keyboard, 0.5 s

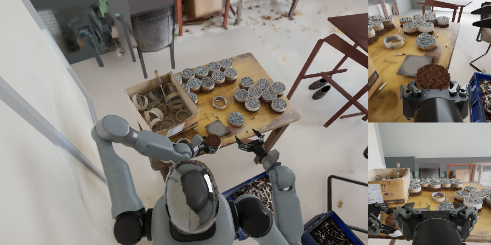R 283 998 553, -37 25 90, 93 1 38, 101. L 136 1124 558, 59 63 50, 65 0 -76, 81. Camera 1159, -2 85 53, 100 3 0

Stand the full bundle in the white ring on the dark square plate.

L> d27 r1 w82 x19
